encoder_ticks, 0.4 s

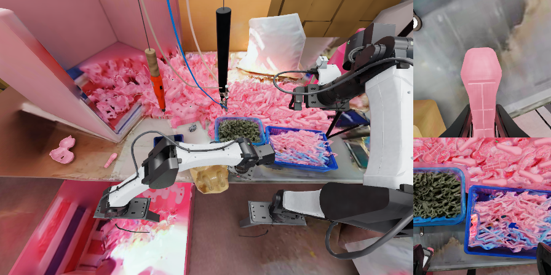R joints -13 77 99 -83 -5 -11, 280 -361 326, 49 -2 -87, -2 -100 1, 98. L joints -74 143 125 -64 -7 -49, 161 -179 35, 16 -10 -98, -41 -91 2, 22. Camera -85 -48 663, 56 3 -82, 3 -100 -2
1899,2927,3178,1105,1991,1924,98,1202,3672,3467,1320,1966,1487,22

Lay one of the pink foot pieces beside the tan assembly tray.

1899,2927,3178,1105,1991,1924,98,1199,3693,3450,1347,1945,1487,16
